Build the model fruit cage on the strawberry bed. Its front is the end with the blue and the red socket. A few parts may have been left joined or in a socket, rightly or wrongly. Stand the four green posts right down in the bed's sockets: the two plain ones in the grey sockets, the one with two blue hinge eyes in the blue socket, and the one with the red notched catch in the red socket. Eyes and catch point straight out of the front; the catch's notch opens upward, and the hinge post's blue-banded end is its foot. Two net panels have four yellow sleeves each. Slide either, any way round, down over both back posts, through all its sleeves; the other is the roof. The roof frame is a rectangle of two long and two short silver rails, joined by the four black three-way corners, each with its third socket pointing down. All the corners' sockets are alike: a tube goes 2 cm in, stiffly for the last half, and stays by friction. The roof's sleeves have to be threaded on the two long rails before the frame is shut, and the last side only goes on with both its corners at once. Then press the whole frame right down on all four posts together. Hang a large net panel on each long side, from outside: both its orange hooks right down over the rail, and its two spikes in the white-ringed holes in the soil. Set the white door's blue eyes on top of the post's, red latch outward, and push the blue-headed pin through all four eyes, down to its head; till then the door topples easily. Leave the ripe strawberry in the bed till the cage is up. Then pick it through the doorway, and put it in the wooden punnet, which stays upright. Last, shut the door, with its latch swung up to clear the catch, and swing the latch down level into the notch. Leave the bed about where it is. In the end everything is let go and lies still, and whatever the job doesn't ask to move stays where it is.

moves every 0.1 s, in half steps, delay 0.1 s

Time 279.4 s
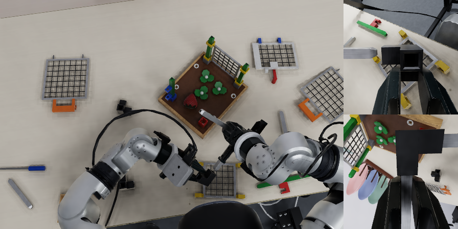C573 R526698299469574559444536426010e578671268 L516719274578551465442538427017e451690255

L502496498
L502496498
L502496498
hold
L506496505
L509494509
L511494513
L509494515
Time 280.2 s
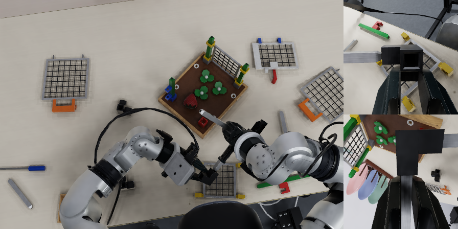C573 R526698299469574559444536426010e578671268 L517718275578550464442539428017e452690256

L509494515
L509494515
L509494515
L509494515
L507494513
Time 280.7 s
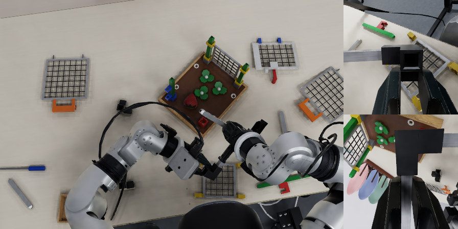C573 R526698300470574560443537426010e578671268 L519717278578551463441538429017e454689258

L509492515
L511492515
L509492515e505486513
L505494511e499486508
L505496507
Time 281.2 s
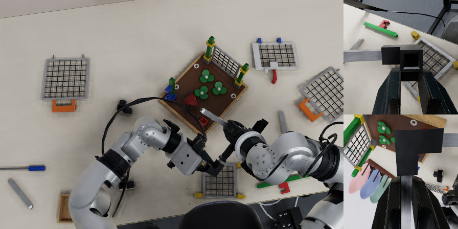C573 R526697300471574561443538427010e578671268 L520716280577552462440537429017e456688260

R498502498 L505496507498494496490
L503496506
L503494506
L503496506
R498502496 L504496504
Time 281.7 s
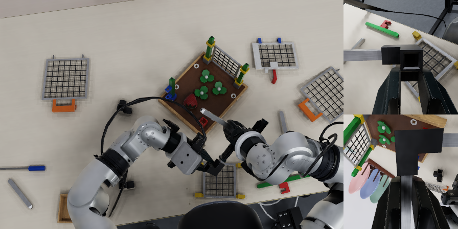C573 R526697300470574561443538427010e578671268 L520716280578551463442537428017e456688260

L502498504
L502498502
L505496507
L507494509
L507494509
R496504496 L503494506
R496504496 L503496506
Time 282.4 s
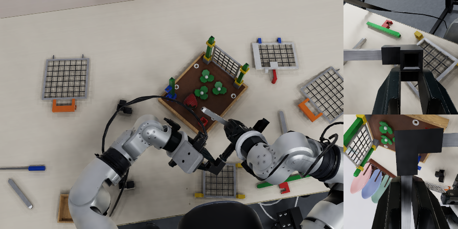C573 R527697300471573562442538428010e578671268 L521716280578551463442537428017e456688261

R496504496 L503496506
R494504495 L503496506
R495504493 L502496504
R495504493 L502496504
R495504493 L502496504
R495504493496498502518 L498498498
